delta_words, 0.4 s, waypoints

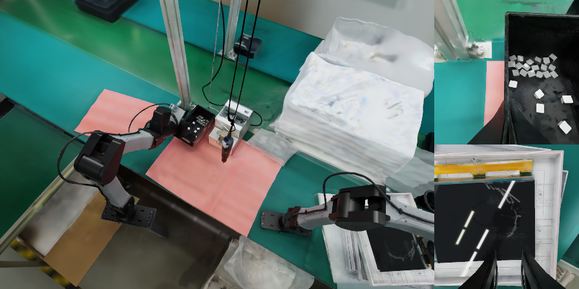R 647 772 35, 27 96 0, 1 0 -100, 25. L -133 905 572, 48 61 63, 82 -5 -57, 3. Camera 974, 2 89 46, 100 -2 0

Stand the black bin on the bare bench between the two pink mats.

R open 1 L left 3 up 14 near 3 tipaway 2 cw 1 tipright 1 close 3
